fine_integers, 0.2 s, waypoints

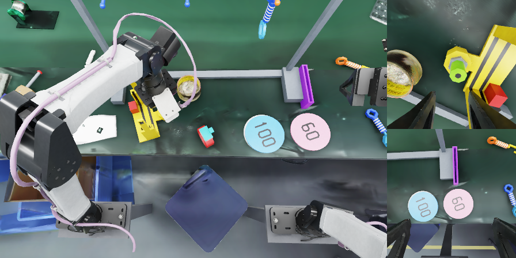R 281 -351 294, 45 3 -89, 0 -100 -3, 90. L 344 117 99, 5 -2 -100, -58 81 -4, 36. Camera 55 3 715, 30 2 -95, 2 -100 -2
28133,-35118,29443,-30288,79,-7238,8960,34392,11676,9927,-9449,29531,-491,3619

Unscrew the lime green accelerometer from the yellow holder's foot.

28132,-35117,29444,-30288,78,-7238,8960,33482,11928,9142,-9387,29928,30,3592
